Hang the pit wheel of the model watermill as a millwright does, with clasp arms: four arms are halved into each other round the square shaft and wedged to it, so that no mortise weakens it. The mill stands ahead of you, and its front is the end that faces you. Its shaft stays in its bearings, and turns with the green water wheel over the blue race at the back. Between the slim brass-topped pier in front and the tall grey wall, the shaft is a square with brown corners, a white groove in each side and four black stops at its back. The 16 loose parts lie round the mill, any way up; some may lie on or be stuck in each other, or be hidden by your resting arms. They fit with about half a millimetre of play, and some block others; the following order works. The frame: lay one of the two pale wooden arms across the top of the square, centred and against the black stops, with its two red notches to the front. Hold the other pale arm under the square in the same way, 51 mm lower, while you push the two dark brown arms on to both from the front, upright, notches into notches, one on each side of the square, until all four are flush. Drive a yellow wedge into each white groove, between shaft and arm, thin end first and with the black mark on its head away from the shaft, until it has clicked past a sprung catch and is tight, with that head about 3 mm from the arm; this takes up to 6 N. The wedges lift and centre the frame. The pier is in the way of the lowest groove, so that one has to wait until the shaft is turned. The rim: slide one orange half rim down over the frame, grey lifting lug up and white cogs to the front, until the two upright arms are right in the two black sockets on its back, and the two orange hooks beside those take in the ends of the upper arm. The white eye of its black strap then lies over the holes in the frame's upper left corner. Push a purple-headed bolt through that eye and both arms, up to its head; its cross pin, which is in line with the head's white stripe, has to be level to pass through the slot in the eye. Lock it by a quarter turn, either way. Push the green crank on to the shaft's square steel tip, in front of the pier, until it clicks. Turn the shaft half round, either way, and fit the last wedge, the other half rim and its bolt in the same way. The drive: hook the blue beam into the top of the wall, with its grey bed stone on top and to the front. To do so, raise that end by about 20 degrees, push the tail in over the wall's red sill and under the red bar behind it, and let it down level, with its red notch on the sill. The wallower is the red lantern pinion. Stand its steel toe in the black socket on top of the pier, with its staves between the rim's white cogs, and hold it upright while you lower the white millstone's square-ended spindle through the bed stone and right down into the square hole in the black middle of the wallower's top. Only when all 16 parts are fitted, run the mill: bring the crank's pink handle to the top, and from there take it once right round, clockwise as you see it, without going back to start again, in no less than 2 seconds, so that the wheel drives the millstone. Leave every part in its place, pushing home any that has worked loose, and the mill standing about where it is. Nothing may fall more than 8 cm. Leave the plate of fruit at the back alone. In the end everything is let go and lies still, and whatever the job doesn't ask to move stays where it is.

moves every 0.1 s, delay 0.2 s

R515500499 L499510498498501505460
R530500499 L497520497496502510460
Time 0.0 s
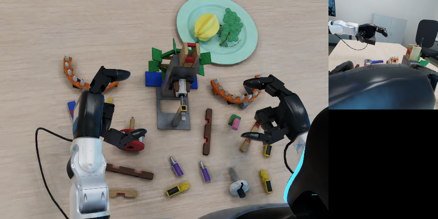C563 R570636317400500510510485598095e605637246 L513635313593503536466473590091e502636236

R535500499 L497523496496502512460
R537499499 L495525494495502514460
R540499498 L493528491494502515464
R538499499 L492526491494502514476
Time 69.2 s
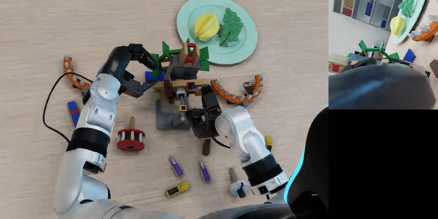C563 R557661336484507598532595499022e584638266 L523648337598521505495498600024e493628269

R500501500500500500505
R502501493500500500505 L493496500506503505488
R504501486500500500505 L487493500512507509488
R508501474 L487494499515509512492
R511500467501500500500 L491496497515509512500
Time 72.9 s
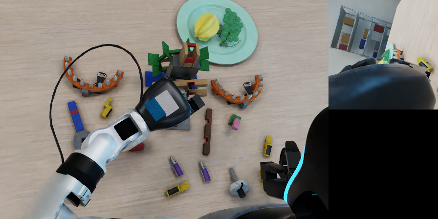C563 R600654302518507598529595488023e601632227 L537646315539588527587455522017e485624258

L504510499507504506500
L503509500506503504500
L504510501506503504500
L504510501506503504500
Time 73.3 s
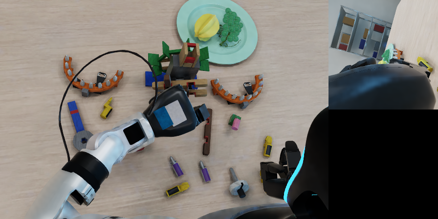C563 R600654302518507598529595488023e601632227 L538649315533588535592462510017e486625260

L504510501506503505500
L503507501504502503500
L502505500
L501503499
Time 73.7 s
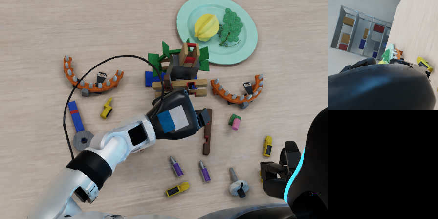C563 R600654302518507598529595488024e601632227 L540651316529587539594467504016e486625261

L501502499
L502501499
L502501499
hold
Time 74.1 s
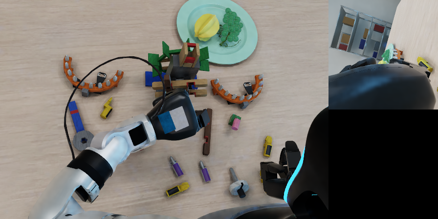C563 R600654302518507598529595488024e601632227 L540652316529587540594467503016e487626261

hold
hold
hold
L502506501
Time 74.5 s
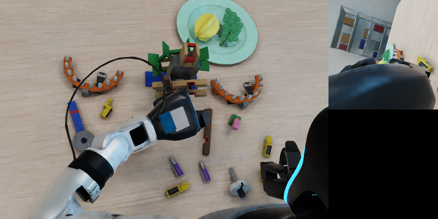C563 R600654302518507598529595488024e601632227 L540652316530587540594466504016e487626261

L503510504
L503511505
L502509505
L502508504
L502507504
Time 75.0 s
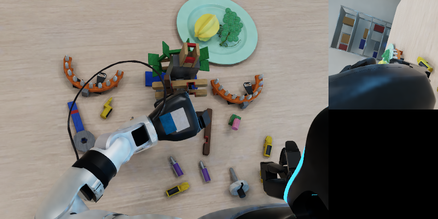C563 R600654302518507598529595488024e601632227 L541655317530587539594466504016e489627262

L502506505
L502505504
L502503503
L502502502
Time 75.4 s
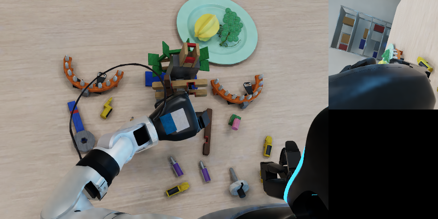C563 R600654302518507598529595488024e601632227 L542658318530587539594466504016e490628263

L501500502
hold
L501498502501501500485
L501499501501501501485
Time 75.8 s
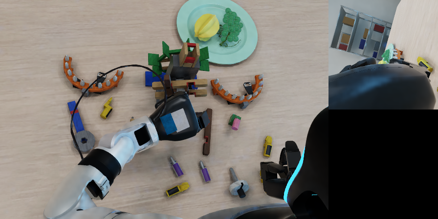C563 R600654302518507598529595488024e601632227 L542659318530587539594466504013e491629263

L500499501501500501492
L499499501500500501495
L500499501500500500495
L500500501500500500495
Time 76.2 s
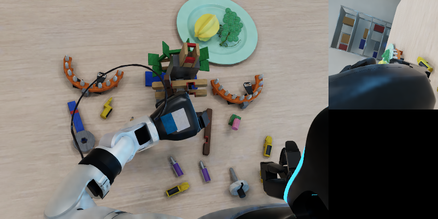C563 R600654302518507598529595488024e601632227 L542659318530587539594466504008e491628264

L500500501500500505495
L500500501500500511495
L500500501500499514495
L500499500501499515495
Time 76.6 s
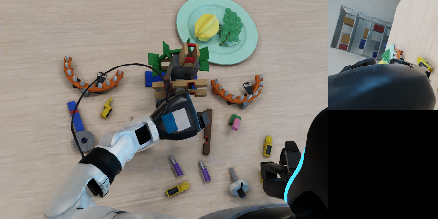C563 R600654302518507598529595488024e601632227 L542659318525589539596471503008e491628264

L500499500501499514495
L500499500500500515495
L500500500500500514495
L500500500500500514495
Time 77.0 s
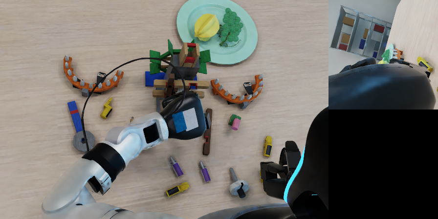C563 R600654302518507598529595488024e601632227 L542659318507592538600491504008e491627266

L501499501500500514495
L501499500500500515495
L501500500500499515495
L501500500501499514495
